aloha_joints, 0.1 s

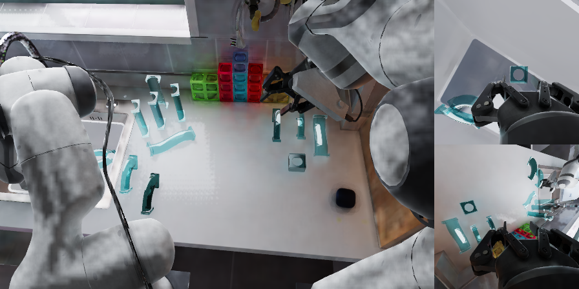R joints 19 -2 -11 -139 47 131 -17, 469 -53 401, 0 57 -82, 18 81 56, 64. L joints 27 61 20 -104 -27 144 31, 333 640 34, -24 -12 -96, -51 86 2, 69. Camera -106 -12 1117, 53 11 -84, 10 -99 -6
[0.470, 1.060, 0.357, -1.808, -0.463, 2.511, 0.548, 0.79, 0.326, -0.032, -0.184, -2.422, 0.823, 2.293, -0.293, 0.73]

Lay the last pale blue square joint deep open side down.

[0.491, 1.058, 0.341, -1.805, -0.464, 2.516, 0.571, 0.34, 0.326, -0.032, -0.184, -2.422, 0.823, 2.293, -0.293, 0.73]
